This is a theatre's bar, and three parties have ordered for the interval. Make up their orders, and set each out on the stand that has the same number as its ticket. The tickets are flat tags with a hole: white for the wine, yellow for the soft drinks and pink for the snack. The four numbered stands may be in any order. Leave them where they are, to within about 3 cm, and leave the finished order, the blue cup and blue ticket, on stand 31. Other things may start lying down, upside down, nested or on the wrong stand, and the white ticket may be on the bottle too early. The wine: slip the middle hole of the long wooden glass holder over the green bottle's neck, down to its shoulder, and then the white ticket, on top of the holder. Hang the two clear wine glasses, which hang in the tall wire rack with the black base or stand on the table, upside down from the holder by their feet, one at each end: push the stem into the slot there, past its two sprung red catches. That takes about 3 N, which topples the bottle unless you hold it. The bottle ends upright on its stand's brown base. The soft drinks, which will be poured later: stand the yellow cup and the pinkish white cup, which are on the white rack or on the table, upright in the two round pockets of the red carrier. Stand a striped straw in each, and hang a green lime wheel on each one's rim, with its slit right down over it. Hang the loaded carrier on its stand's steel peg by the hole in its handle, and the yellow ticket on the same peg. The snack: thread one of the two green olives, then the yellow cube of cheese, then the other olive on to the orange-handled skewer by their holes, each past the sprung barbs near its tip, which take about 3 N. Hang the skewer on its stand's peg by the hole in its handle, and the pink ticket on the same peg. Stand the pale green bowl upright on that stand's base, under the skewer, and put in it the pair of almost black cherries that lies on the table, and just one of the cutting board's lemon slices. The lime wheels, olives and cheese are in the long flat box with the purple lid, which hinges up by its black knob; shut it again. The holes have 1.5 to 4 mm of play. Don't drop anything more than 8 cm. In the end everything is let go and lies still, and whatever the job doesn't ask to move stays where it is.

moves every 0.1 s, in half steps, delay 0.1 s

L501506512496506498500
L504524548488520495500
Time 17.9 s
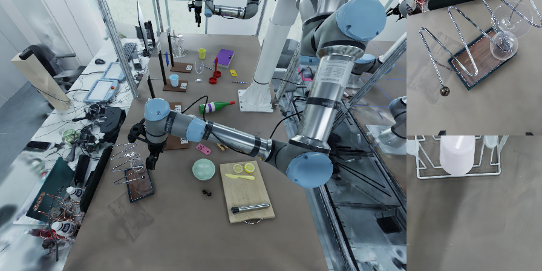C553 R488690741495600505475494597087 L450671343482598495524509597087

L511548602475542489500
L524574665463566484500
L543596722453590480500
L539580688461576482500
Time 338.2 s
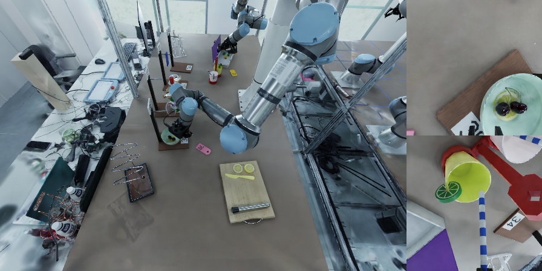C553 R534693624446573542420472446007 L467721414477596512418474551025

R504498496510486496493
R502500498506494498493
hold
hold
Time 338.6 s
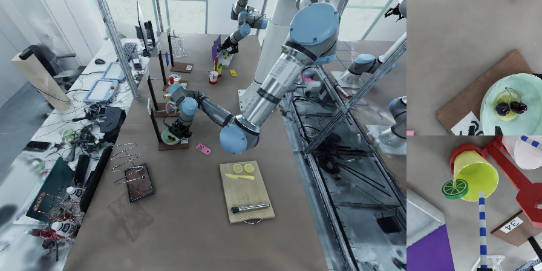C553 R534692624445572542424478439007 L467721414477596512418474551025

hold
hold
hold
hold
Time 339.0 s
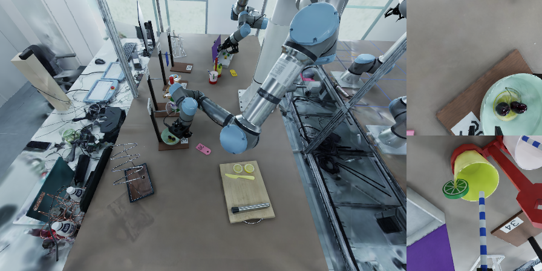C553 R535692624445572542424478439007 L467721414477596512418474551025

R500512498
R500524496
R502534494
R502542494
R502538494
R502540494
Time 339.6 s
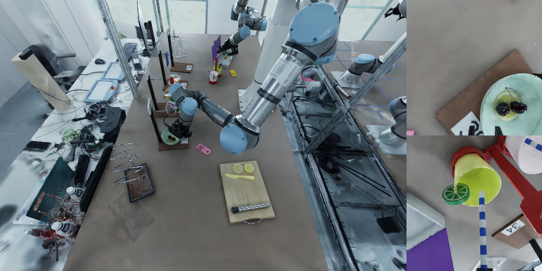C553 R535696623445572542424478439007 L467721414477596512418474551025

R502542496
R502544496500500502493
R502548494
R502548494
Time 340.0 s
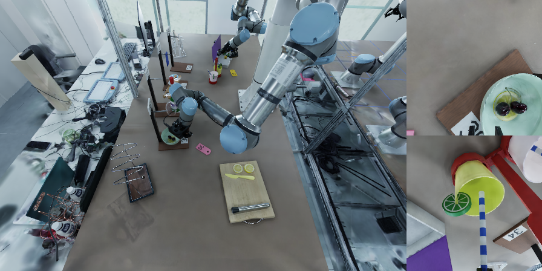C553 R535701622445572542424478439007 L467721414477596512418474551025

R502548494502500502493
R500548494
R500544494
R500546494
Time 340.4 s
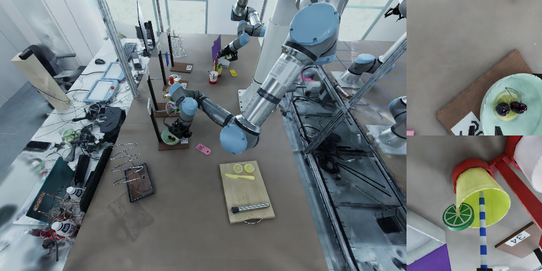C553 R535707622445571543424478439007 L467721414477596512418474551025

R502546492500502502493
R502546492
R502548492
R502540494
